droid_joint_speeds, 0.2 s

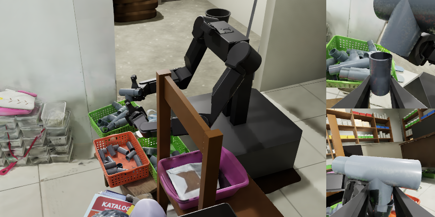R joints -17 13 11 -76 -32 49 -7, 488 -73 259, 56 75 34, 83 -53 -19, 36. L joints 44 -13 -47 50 65 -60 -34, 490 -35 197, 0 -97 -26, -92 -10 37, 29. Camera 859 1489 1279, -28 -78 -56, -94 34 0

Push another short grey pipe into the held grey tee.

[0.00, 0.00, 0.00, 0.00, 0.00, 0.00, 0.00, 0.99, 0.01, 0.01, 0.00, -0.02, -0.01, -0.01, 0.00, 1.00]
